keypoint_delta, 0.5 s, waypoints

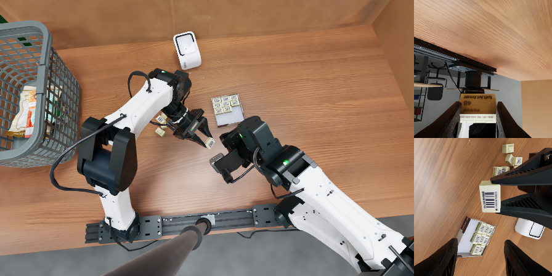R 50 659 209, -48 75 45, -53 -66 54, 41. L -11 680 219, 64 62 -46, 56 4 83, 31. Camera 824, -1 95 32, 100 1 0

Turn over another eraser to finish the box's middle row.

R501505480472487504466469488 L502499501503489492511492504
